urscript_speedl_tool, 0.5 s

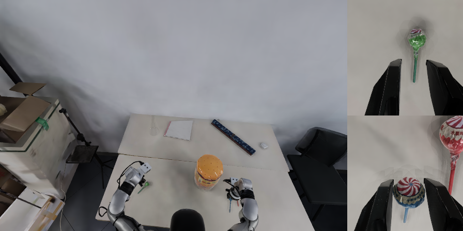R 374 1035 317, 0 100 4, 99 0 -17, 26. L -153 972 391, 24 95 21, 70 -2 -71, 21. Camera 1064, 2 72 69, 100 -3 0

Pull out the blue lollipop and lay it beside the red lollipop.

speedl(in_tool([0.003, 0.004, -0.036, -0.02, 0.08, 0.00]), a=5) # right
rq_move(133) # right
speedl(in_tool([0.000, 0.000, 0.000, 0.00, 0.00, 0.00]), a=5) # left
rq_move(189) # left
